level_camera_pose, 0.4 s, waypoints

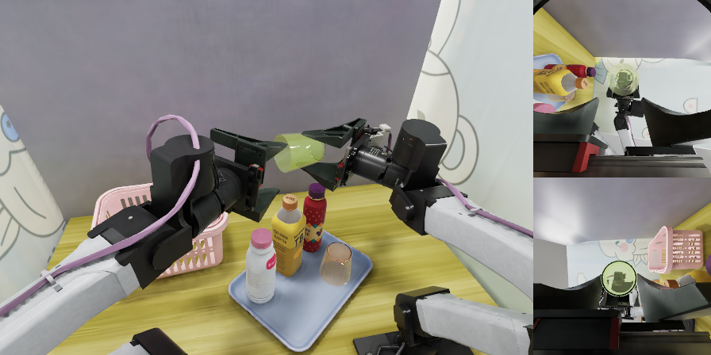R 77 322 519, -82 -7 57, -9 100 -1, 65. L 12 317 447, 46 13 88, 12 -99 8, 87. Camera 635, 0 60 80, 100 0 0
R519580380418493557491600499065 L503579362546513588512401508087

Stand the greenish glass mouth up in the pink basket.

R518581378414493551488599493023
